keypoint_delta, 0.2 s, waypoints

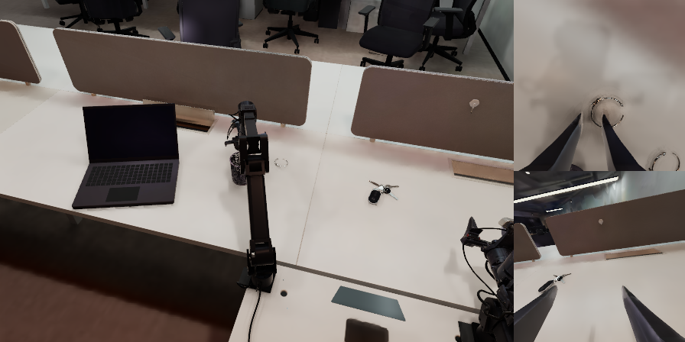R 648 778 615, 20 2 98, 96 18 -20, 88. L -50 911 1111, -10 95 31, 95 0 32, 27. Camera 939, 0 68 73, 100 0 0

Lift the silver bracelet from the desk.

L498513499495501497505501498
